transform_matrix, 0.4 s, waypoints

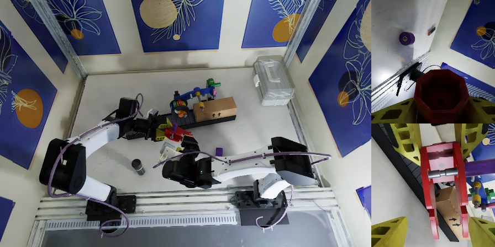R 188 2 177, 92 18 -36, 40 -43 81, 55. L 251 57 180, -4 -95 -32, 38 -31 87, 40. Camera -196 -23 941, 53 1 -85, -3 -100 -3
right matrix: 0.014 0.403 0.915 0.188 0.884 -0.433 0.177 0.002 0.468 0.806 -0.362 0.177; gripper: 0.055
left matrix: 0.926 0.375 -0.038 0.251 0.087 -0.310 -0.947 0.057 -0.367 0.873 -0.320 0.180; gripper: 0.040

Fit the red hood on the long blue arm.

right matrix: 0.015 0.434 0.901 0.171 0.869 -0.452 0.203 -0.015 0.495 0.779 -0.384 0.211; gripper: 0.054
left matrix: 0.921 0.169 0.352 0.298 0.372 -0.109 -0.922 0.085 -0.118 0.979 -0.163 0.228; gripper: 0.028
